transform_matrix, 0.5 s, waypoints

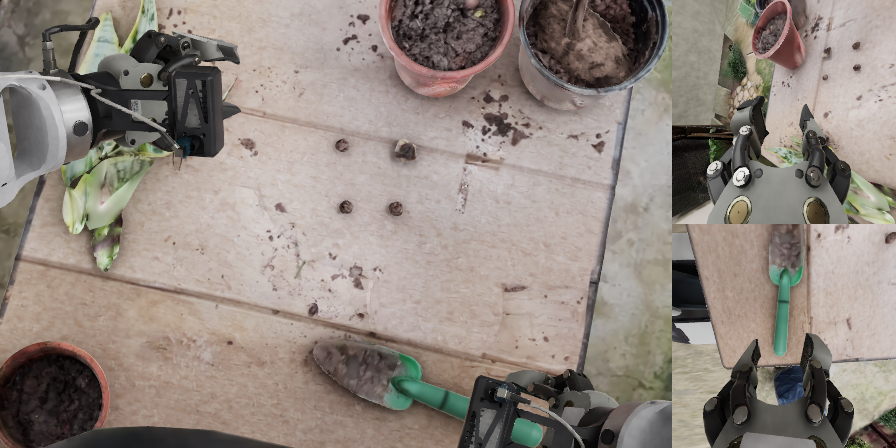R 250 -165 68, 2 50 -87, 100 -4 0, 58. L 475 169 158, 57 -64 -52, -78 -22 -59, 45. Camera 202 -6 1024, 19 5 -98, 25 -97 0
right matrix: 0.029 0.999 0.020 0.250 0.865 -0.035 0.501 -0.165 0.501 0.003 -0.865 0.068; gripper: 0.058
left matrix: -0.265 -0.779 0.568 0.475 -0.736 -0.217 -0.641 0.169 0.623 -0.588 -0.516 0.158; gripper: 0.045

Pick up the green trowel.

right matrix: 0.028 0.999 0.018 0.250 0.866 -0.033 0.499 -0.146 0.500 0.002 -0.866 0.016
left matrix: -0.264 -0.779 0.568 0.475 -0.736 -0.218 -0.641 0.168 0.623 -0.588 -0.516 0.158
